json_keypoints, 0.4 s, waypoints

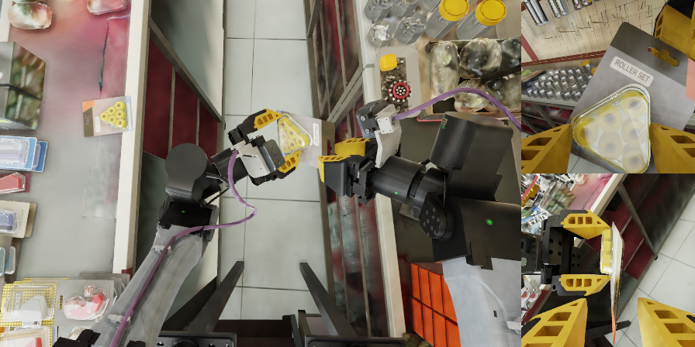R 396 -97 223, 41 72 -56, 55 -68 -48, 38. L 436 -24 189, 50 -86 -12, -85 -46 -26, 61. Camera 306 -2 697, 13 4 -99, 1 -100 -4
{"right": {"points": [347.2, -183.3, 289.8, 380.4, -76.9, 236.6, 412.1, -116.7, 208.6]}, "left": {"points": [375.8, 78.7, 202.7, 401.8, -42.8, 178.1, 470.6, -5.2, 199.6]}}

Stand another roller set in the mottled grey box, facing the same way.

{"right": {"points": [346.6, -183.5, 281.5, 376.7, -76.7, 227.3, 406.4, -116.1, 197.1]}, "left": {"points": [375.8, 78.7, 202.7, 407.0, -40.0, 179.7, 465.5, -8.1, 198.0]}}
